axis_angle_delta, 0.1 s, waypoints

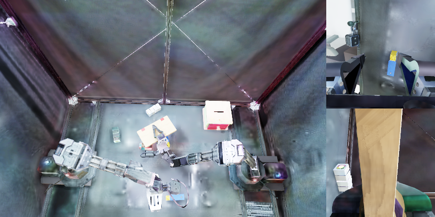R 202 58 149, 85 52 -1, 0 0 100, 15. L -162 37 164, -27 -9 -96, 95 10 -28, 59. Camera -226 22 1221, 45 -1 -89, 2 -100 2

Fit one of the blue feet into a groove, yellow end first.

right position: 0.0 0.0 -0.1; rotation: 0.70 0.27 -0.67 0.3; gripper: 0.0
left position: -3.1 -4.7 -3.8; rotation: 0.26 -0.95 -0.18 9.7; gripper: 6.0
